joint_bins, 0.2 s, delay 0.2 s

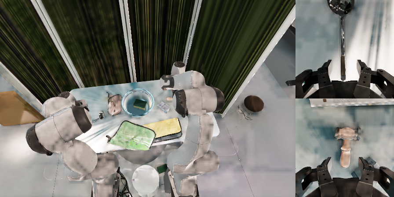R joints -1 22 0 -120 0 142 42, 583 -255 102, -1 0 -100, -100 -4 0, 54. L joints 7 0 19 -153 0 152 39, 373 435 109, -1 0 -100, -85 -52 1, 50. Camera -186 -17 1254, 53 -2 -85, -5 -100 0

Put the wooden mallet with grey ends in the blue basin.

130 135 126 127 129 136 139 162 128 128 128 128 128 128 128 150
